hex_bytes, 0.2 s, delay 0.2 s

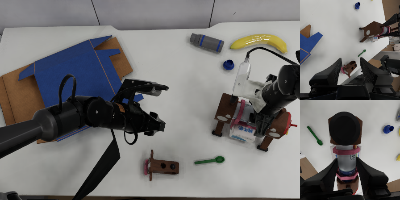R 239 734 271, -11 99 5, 34 -1 94, 49. L -34 699 237, 53 83 15, 81 -46 -36, 53. Camera 851, -5 92 40, 100 5 0

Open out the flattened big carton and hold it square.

800800800800800800F3782A7D67F17E681464476B
